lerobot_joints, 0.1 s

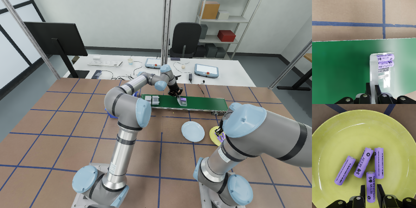R joints 61 -86 135 -139 -92 118, 396 -446 38, -2 -1 -100, -54 84 0, 21. L joints -110 -135 -63 -63 66 -21, 678 -130 134, -1 -42 -91, -2 -91 42, 9. Camera -115 29 936, 66 3 -75, 6 -100 2
{"right_j1.pos": 60.9, "right_j2.pos": -85.9, "right_j3.pos": 135.3, "right_j4.pos": -139.1, "right_j5.pos": -91.6, "right_j6.pos": 118.1, "right_grip.pos": 24, "left_j1.pos": -109.8, "left_j2.pos": -134.6, "left_j3.pos": -63.4, "left_j4.pos": -62.7, "left_j5.pos": 66.1, "left_j6.pos": -20.7, "left_grip.pos": 11}

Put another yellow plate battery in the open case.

{"right_j1.pos": 60.9, "right_j2.pos": -83.7, "right_j3.pos": 136.2, "right_j4.pos": -142.1, "right_j5.pos": -91.7, "right_j6.pos": 118.0, "right_grip.pos": 24, "left_j1.pos": -109.8, "left_j2.pos": -134.6, "left_j3.pos": -63.4, "left_j4.pos": -62.7, "left_j5.pos": 66.1, "left_j6.pos": -20.7, "left_grip.pos": 1}
